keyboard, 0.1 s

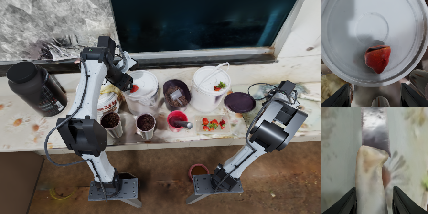R 571 769 447, 51 85 17, 31 1 -95, 37. L -158 590 500, 24 92 32, 77 1 -63, 53. Camera 836, -1 84 54, 100 1 0

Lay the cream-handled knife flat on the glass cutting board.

R> a1 x6 L> x1
